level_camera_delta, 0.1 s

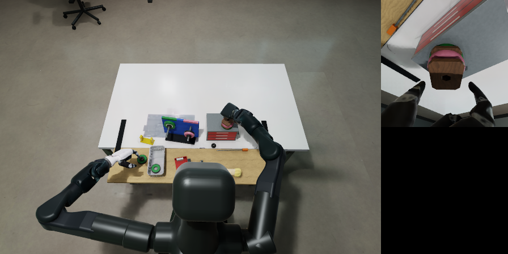R 206 1071 730, 28 91 30, -76 2 64, 66, tips 8 78 177, 8 161 189, -5 90 119, -23 94 124, -42 95 121. L -294 1084 470, 47 87 -17, 29 3 96, 36, tips -14 108 165, -14 168 173, 1 110 113, 22 112 112, 38 116 113. Camera 1257, -1 85 53, 100 1 0

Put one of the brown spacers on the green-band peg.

R500509499500500500496l500500500 L500500500500500500506t500501500i500499500l500500500
